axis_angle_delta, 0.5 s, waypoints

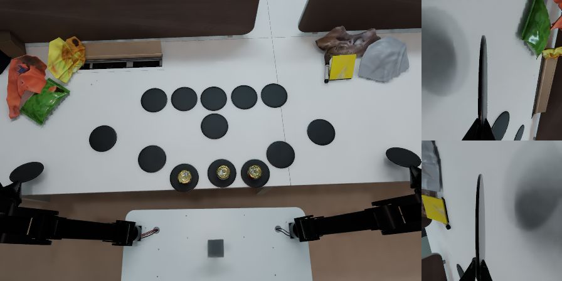R 204 -704 105, 82 2 -57, -57 0 -82, 4. L 179 700 104, 80 1 -59, 59 0 81, 4. Camera 11 1 1098, 30 1 -95, -2 -100 -1

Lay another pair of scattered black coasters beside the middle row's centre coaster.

right position: 0.0 0.0 0.2; rotation: -0.41 -0.71 -0.57 0.6; gripper: 0.0
left position: 0.1 0.0 0.3; rotation: -0.01 -1.00 -0.01 1.4; gripper: 0.0
